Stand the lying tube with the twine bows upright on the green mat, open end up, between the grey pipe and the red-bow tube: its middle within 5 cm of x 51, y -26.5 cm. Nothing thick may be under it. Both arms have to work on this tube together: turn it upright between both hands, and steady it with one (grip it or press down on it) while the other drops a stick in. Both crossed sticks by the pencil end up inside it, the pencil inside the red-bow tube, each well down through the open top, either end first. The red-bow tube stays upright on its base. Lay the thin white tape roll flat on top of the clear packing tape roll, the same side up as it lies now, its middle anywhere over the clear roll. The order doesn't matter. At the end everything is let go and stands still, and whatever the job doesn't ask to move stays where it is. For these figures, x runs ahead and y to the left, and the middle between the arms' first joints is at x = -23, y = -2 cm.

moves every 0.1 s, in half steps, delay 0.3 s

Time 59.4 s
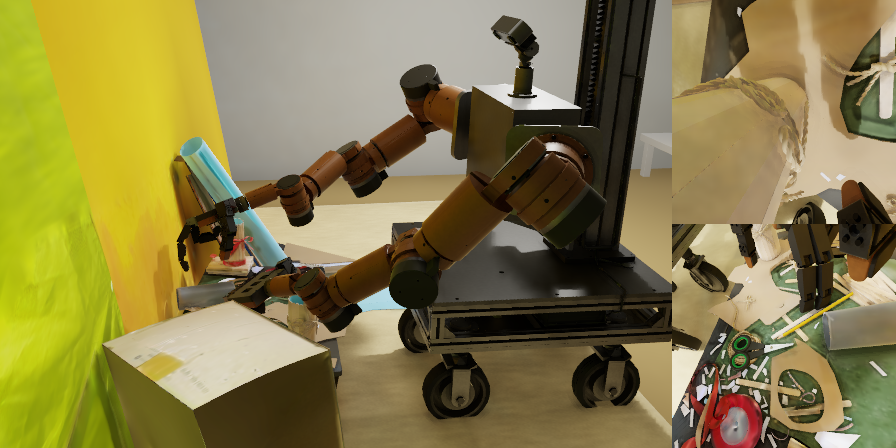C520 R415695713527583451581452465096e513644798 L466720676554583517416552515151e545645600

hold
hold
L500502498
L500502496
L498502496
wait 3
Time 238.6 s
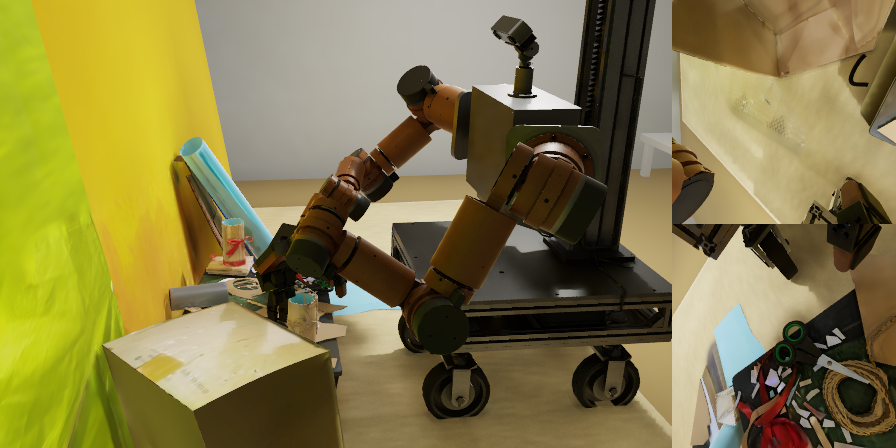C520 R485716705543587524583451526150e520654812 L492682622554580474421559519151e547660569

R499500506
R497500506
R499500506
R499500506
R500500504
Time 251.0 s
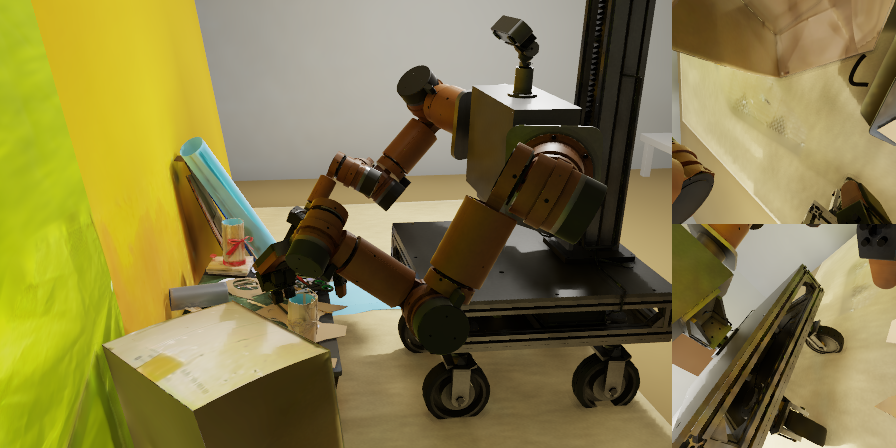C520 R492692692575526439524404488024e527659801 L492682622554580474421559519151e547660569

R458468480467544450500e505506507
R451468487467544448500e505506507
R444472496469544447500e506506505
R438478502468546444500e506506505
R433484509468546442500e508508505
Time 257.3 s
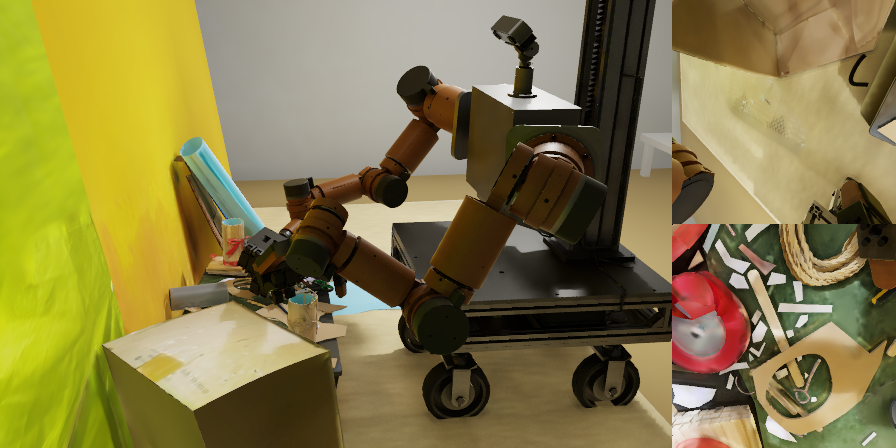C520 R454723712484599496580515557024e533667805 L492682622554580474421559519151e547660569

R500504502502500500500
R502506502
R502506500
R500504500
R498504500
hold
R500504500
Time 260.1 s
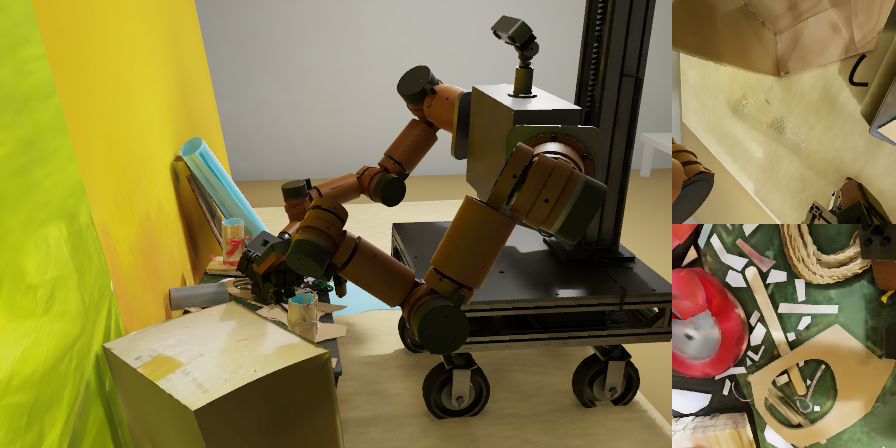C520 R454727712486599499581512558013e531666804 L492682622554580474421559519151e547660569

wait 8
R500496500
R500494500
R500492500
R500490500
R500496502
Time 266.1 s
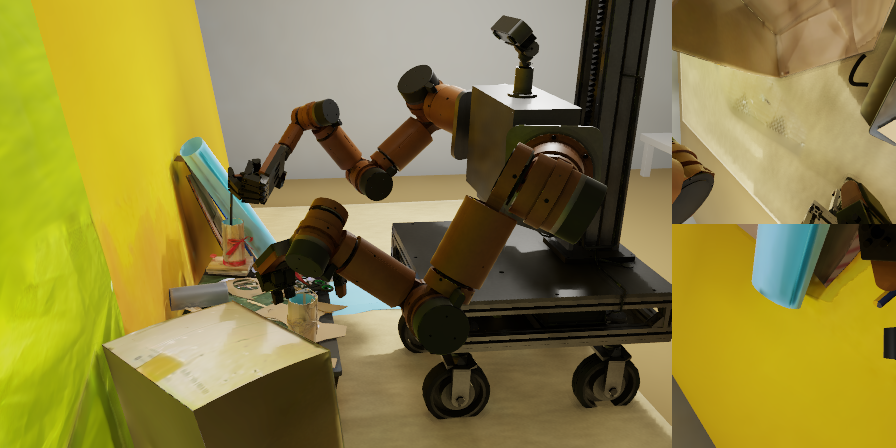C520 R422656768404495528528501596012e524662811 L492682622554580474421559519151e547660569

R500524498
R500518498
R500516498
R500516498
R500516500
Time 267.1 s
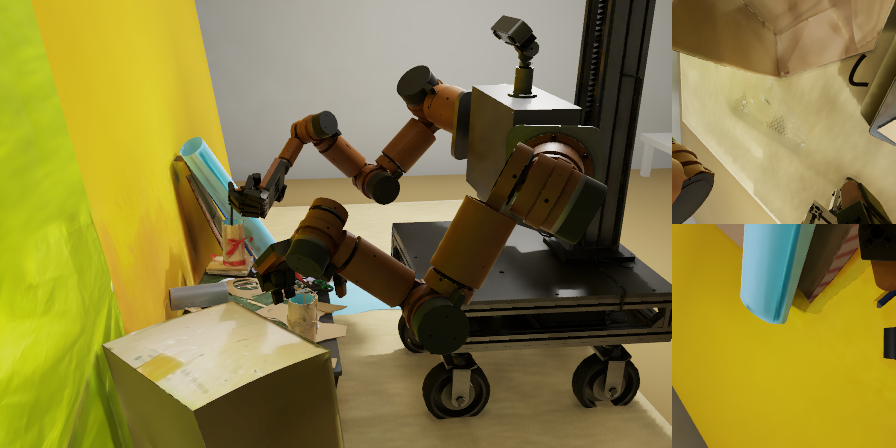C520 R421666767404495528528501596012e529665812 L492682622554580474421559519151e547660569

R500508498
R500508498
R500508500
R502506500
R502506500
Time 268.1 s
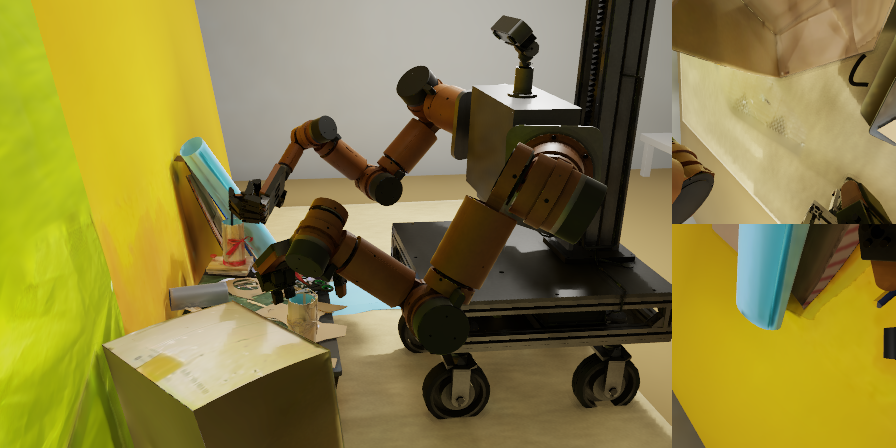C520 R422671767404495528528501596012e532667812 L492682622554580474421559519151e547660569

R500506500
R500506500
R500506500
R500506500
R500504498
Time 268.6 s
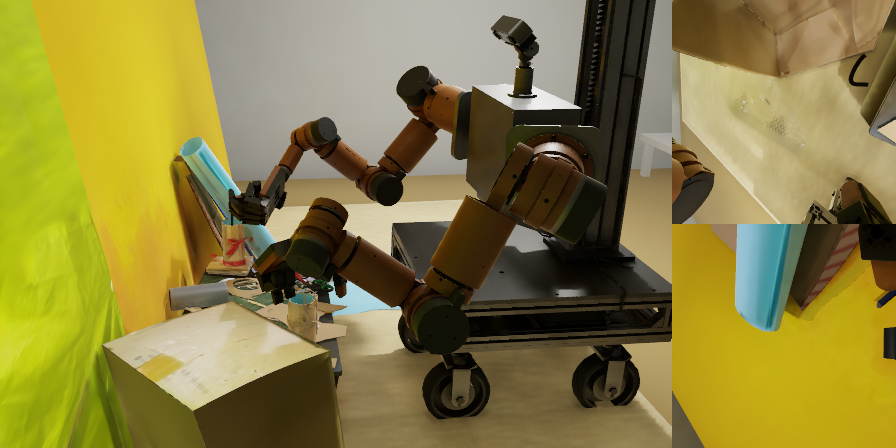C520 R421672767404495528528501596012e532667812 L492682622554580474421559519151e547660569

R500502498
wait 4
R500504500
R500504500
R500504502
R500506502
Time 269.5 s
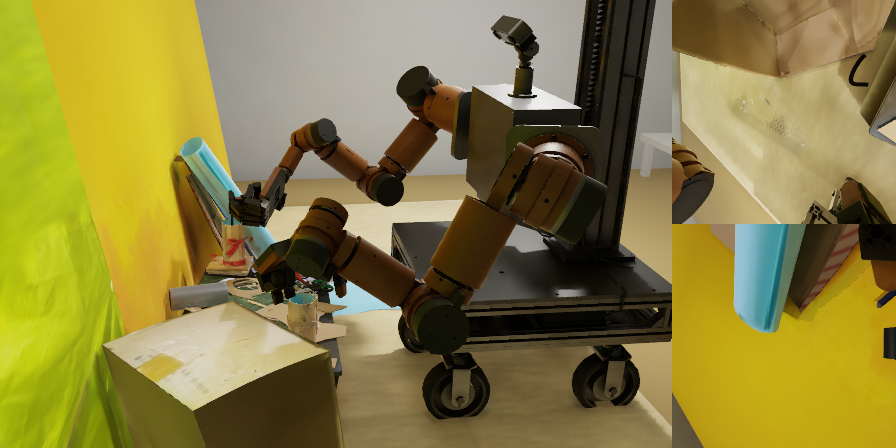C520 R421673766404495528528501596012e532667811 L492682622554580474421559519151e547660569

R500506500
R500504500
R500504500
R500506500502500500500
R500506500
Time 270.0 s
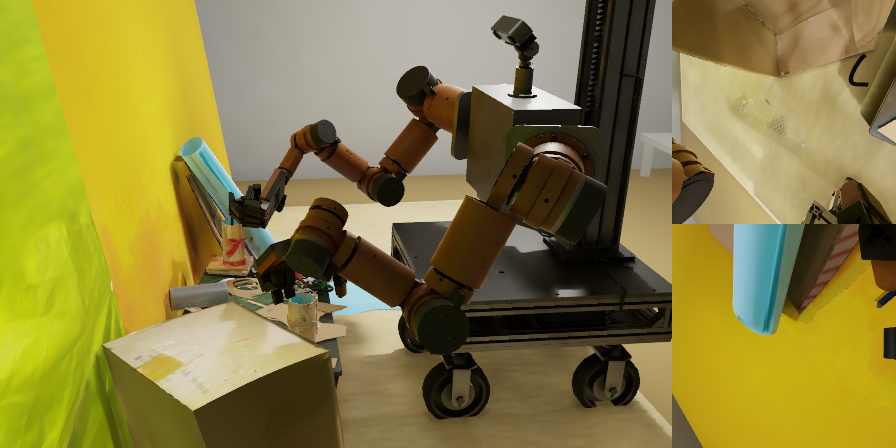C520 R421674767404495528528500596012e533668812 L492682622554580474421559519151e547660569

hold
hold
hold
R500500500500500500525
R500500500500500500525
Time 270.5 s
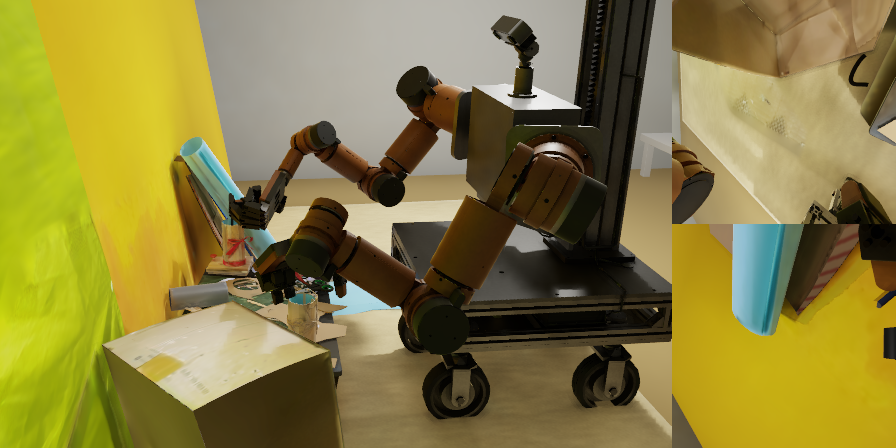C520 R421675767404495527528500596012e533668812 L492682622554580474421559519151e547660569

R500500500500500500508
hold
hold
hold
hold
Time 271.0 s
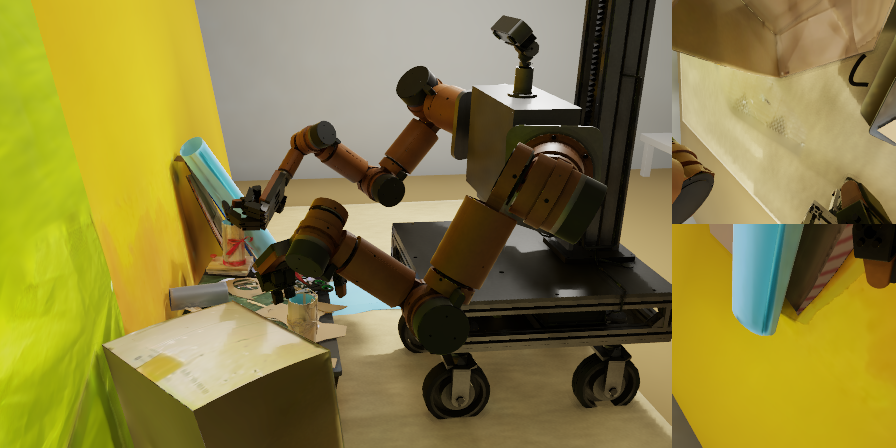C520 R421675767404495527528500596037e533668812 L492682622554580474421559519151e547660569

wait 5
R500474500
R500446500
R514426497500498498516
R531416493499494494516
R531448493499494494526
R524484497498494496520
R527500495499494494506
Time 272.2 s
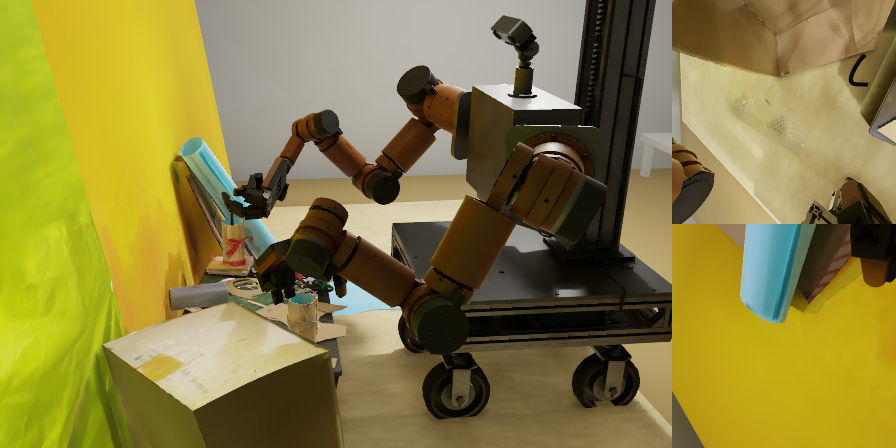C520 R424664766404498526526499596051e529665811 L492682622554580474421559519151e547660569

R526500497501496494500
R526500497500494496500
R527500495498494496500
R524500497499496494500
R521500496
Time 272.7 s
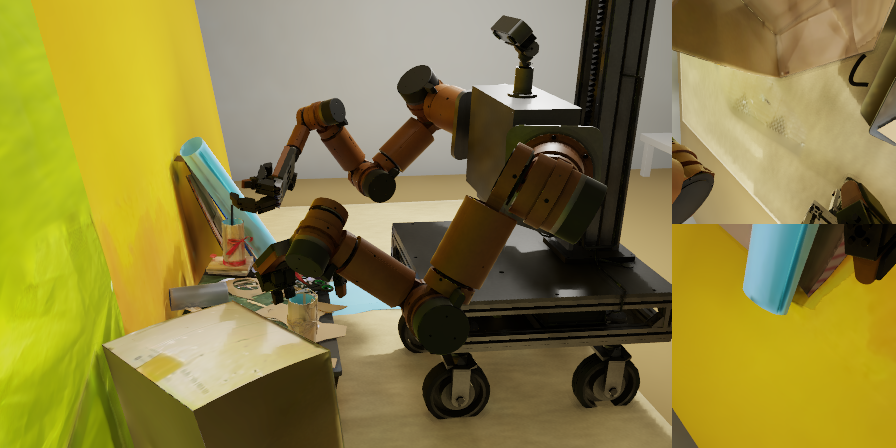C520 R432660765402503521521498598074e526663811 L492682622554580474421559519151e547660569

R521500496498496496516
R525504495499494494516
R525504495499494494505
R525506495499494494500
R525506495501494494500
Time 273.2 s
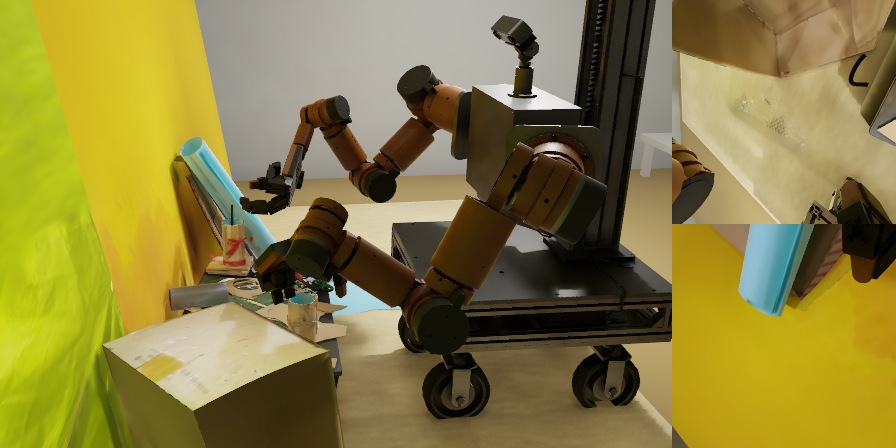C520 R438660763402508517516498599088e527664812 L492682622554580474421559519151e547660569

R525504495501494492500
R525504493499494494500
R517502496498496496500
R517508496499494494507
R521510492499494494507
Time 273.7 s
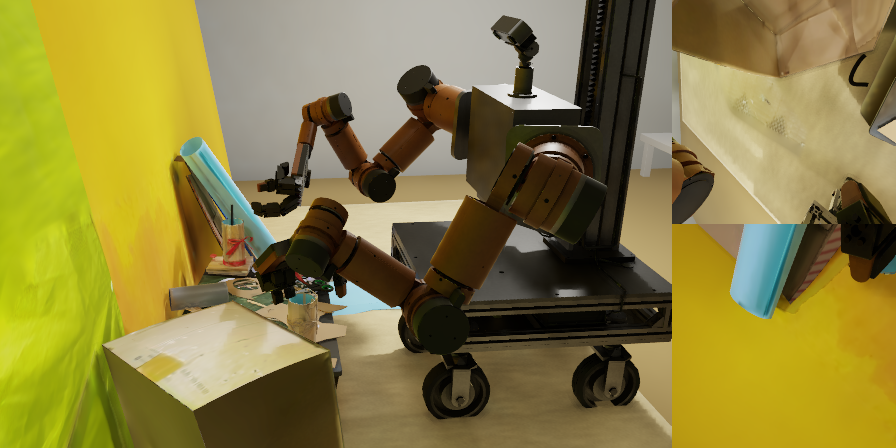C520 R445662762402515511511498599090e527664812 L492682622554580474421559519151e547660569

R523512492499494492500
R523512490499492492500
R521512492499492494500
R523514492499494492500
R519512494501496492500
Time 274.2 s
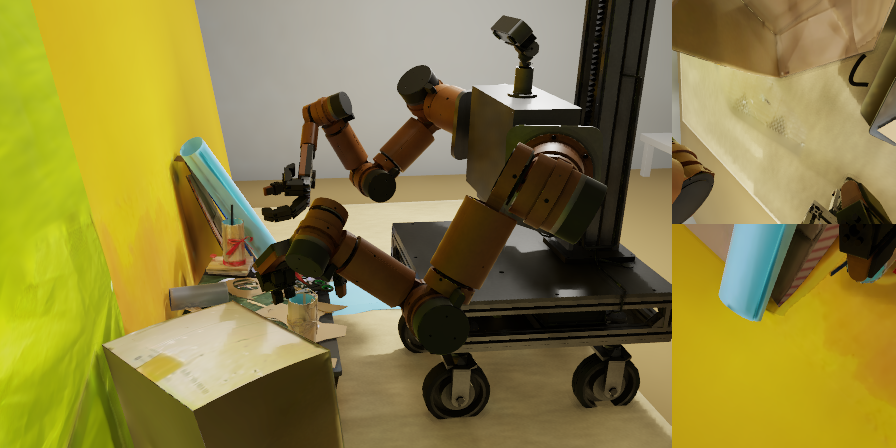C520 R451664760402521505505499600097e527664812 L492682622554580474421559519151e547660569

R515512492499494494500
R517514490499492494500
R519518492499492492500e501500514
R519518492499492492500e501500514
R517518494501494492500
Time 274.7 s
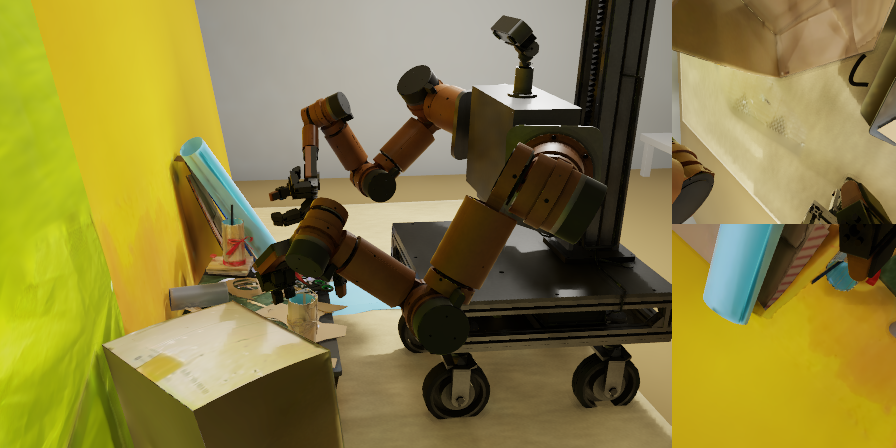C520 R456668758404528499498499600097e528664812 L492682622554580474421559519151e547660569

R517518490499494492500
R513512493499494494500
R513512493499494494500
R515516492499494492500
R519518490499494492500e501500514
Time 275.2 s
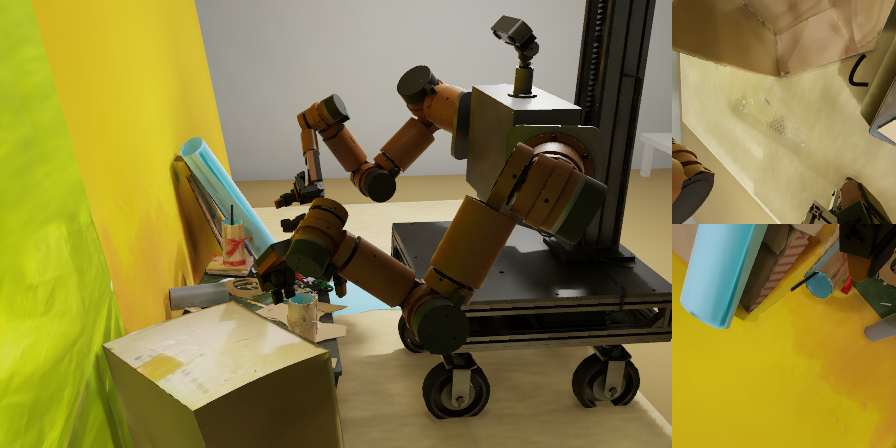C520 R461672755407535492491501600097e528665814 L492682622554580474421559519151e547660569

R519518490499492492500e500500516
R517520494501492492500
R517518492499494492500
R513512493499496494500
R511514493501494494500
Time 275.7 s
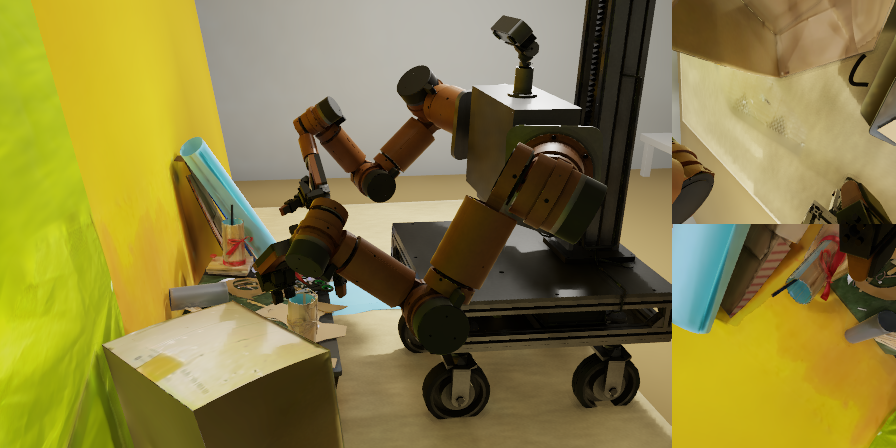C520 R466677753410541485485502599097e528665815 L492682622554580474421559519151e547660569

R515516490499492492500
R517518490499492492500
R517518490499494492500e501498512
R519518490499494492500e499498514
R517520494501492492500
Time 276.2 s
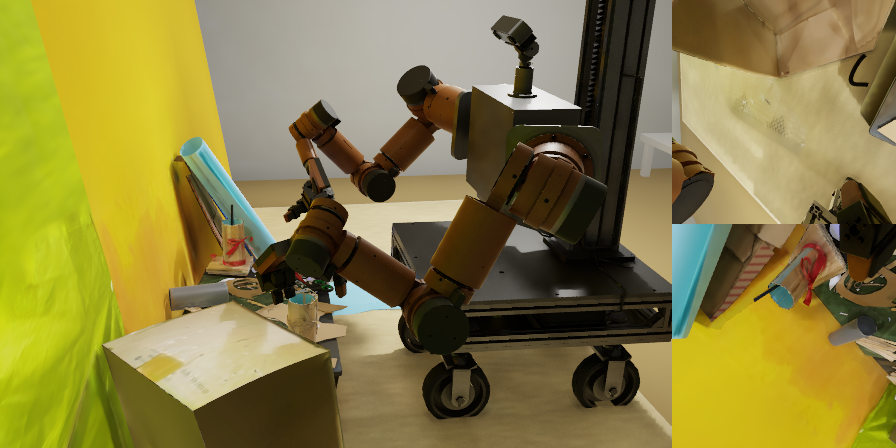C520 R470681750414547480479504598097e528664815 L492682622554580474421559519151e547660569

R511514493499494494500
R511512493499496494500
R517516492499494492500
R519518490499492492500
R517518490499492492500
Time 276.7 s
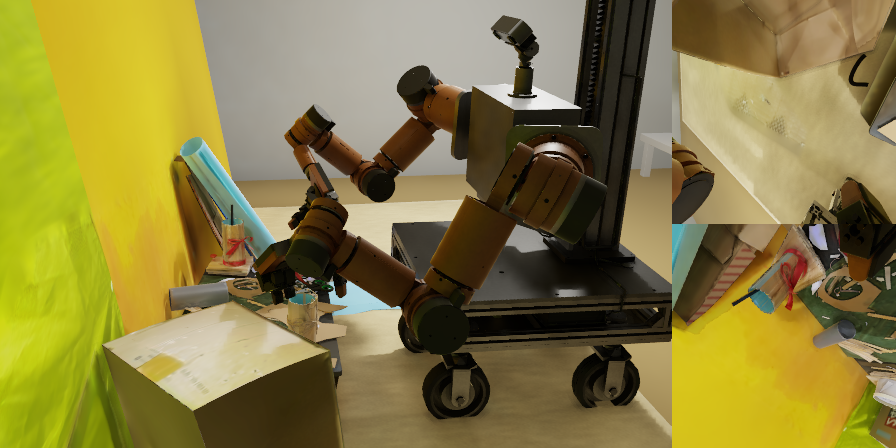C520 R474685748419552474474507596097e528664816 L492682622554580474421559519151e547660569

R517518490499492492500e495496510
R517518490499494492500e497496512
R513514495501496494500
R511514495500496496500
R513518493499494494500
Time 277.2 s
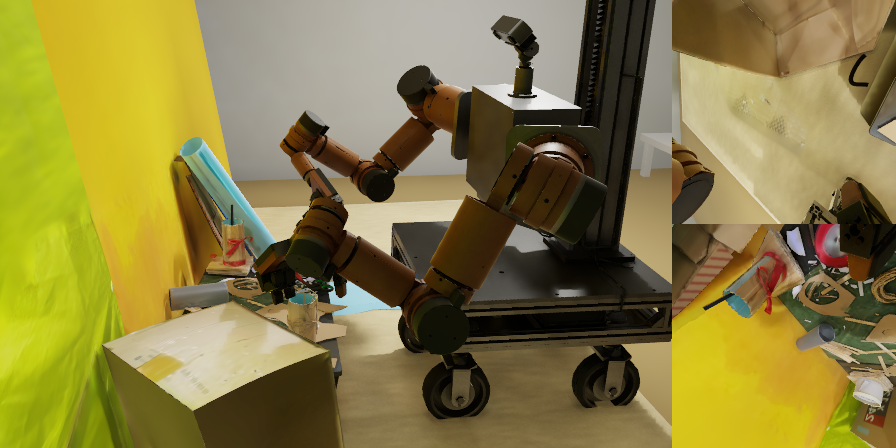C520 R479690745426559468468511594097e527664816 L492682622554580474421559519151e547660569

R515522492499494492500
R515522490499494494500
R517520492499494494500
R515520492501494492500
R511514493501496494500e491492505
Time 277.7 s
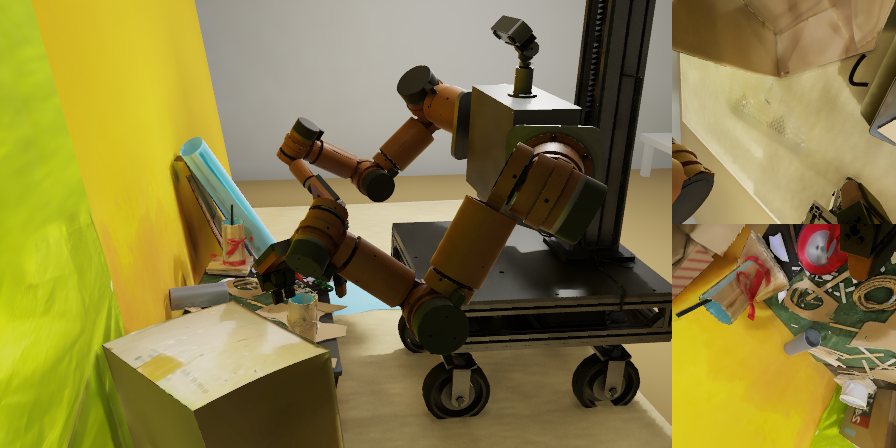C520 R482695743431562464464513592097e526663815 L492682622554580474421559519151e547660569

R507516495500496496500e495494510
R506524499
R506522497498498498500
R509520495498496496500
R506518497
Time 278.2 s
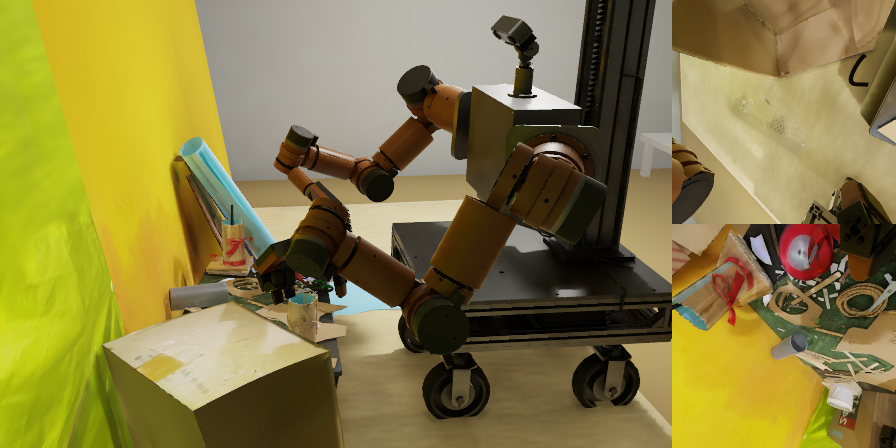C520 R485700741436566461460515590097e526662815 L492682622554580474421559519151e547660569

R504514496
R504514496500498498500
R504514498
R502512498
R502510498500500498500
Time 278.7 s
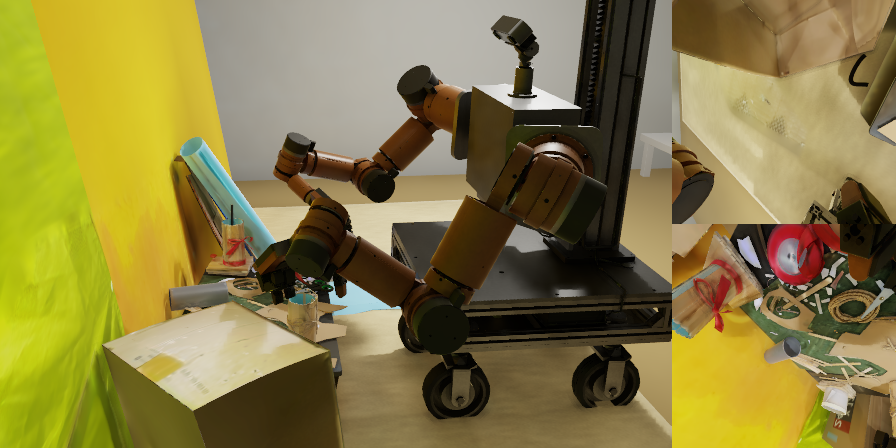C520 R487705740438567459458516589097e526663814 L492682622554580474421559519151e547660569

R502508498
R502508498
R502508498
R502508500500498498500
R502508500e493494505
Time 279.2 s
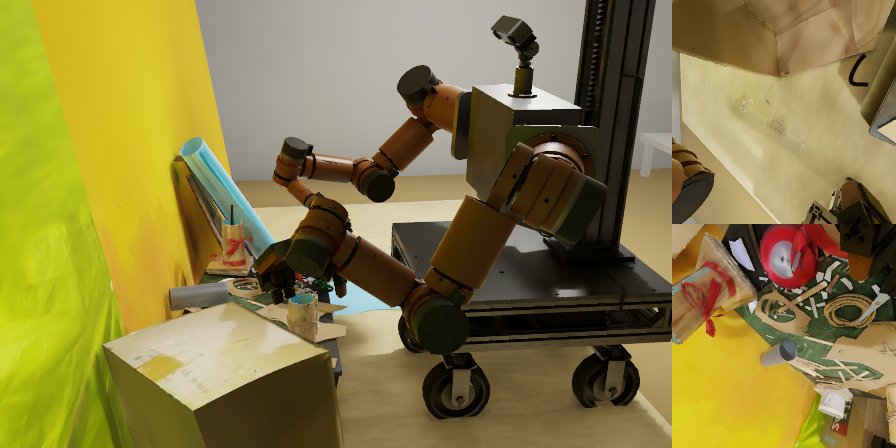C520 R488708740439567459458517589097e526662813 L492682622554580474421559519151e547660569

R500506498
R500506500
R500504500
R502504500
R502504500
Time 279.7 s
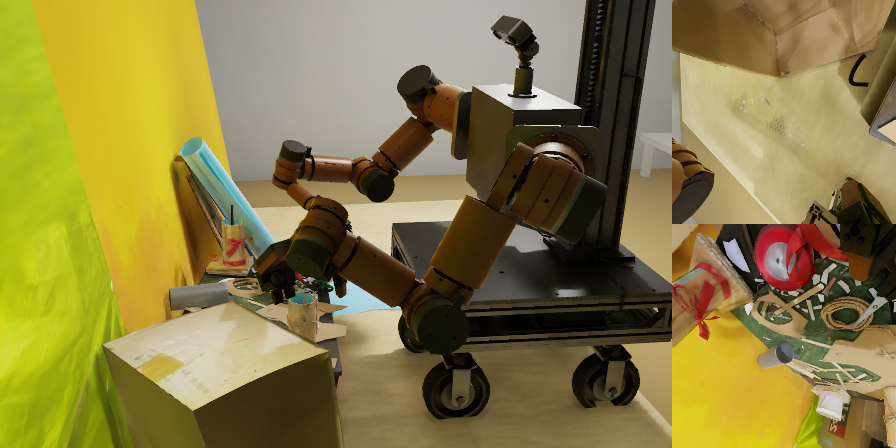C520 R488710740440568458458517589097e525662814 L492682622554580474421559519151e547660569

R500504500
R500506498
R500506498
R502504500
R502504500
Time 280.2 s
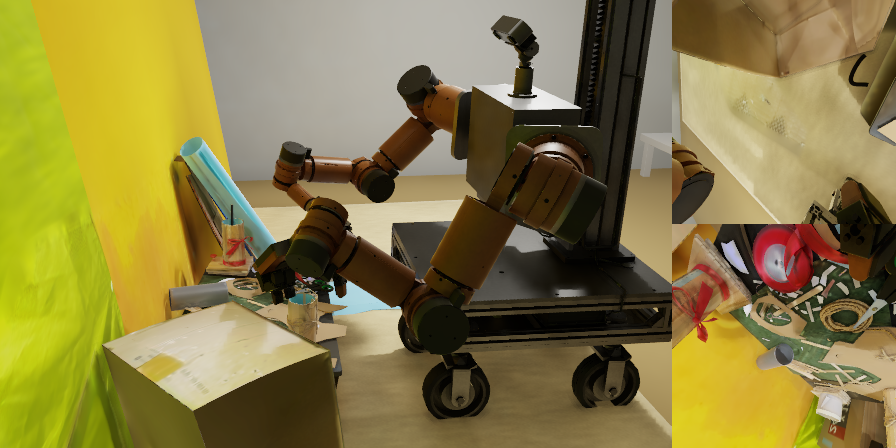C520 R488711739440568458458517589097e525662814 L492682622554580474421559519151e547660569

R500504498500498498500
R500504500
hold
hold
hold
